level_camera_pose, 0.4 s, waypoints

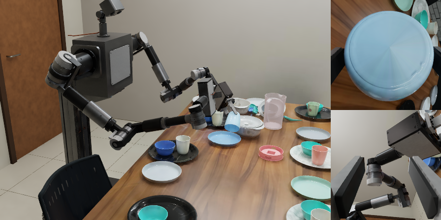R 224 489 1600, 37 4 93, 14 99 -10, 35. L 344 661 1727, 43 63 -65, 15 -75 -64, 65. Camera 907, 0 34 94, 100 0 0
R556622650537504593514599490035 L586665682543563435515425436065

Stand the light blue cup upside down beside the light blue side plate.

R556622650537504593515598489035 L598696695559577475487478403045
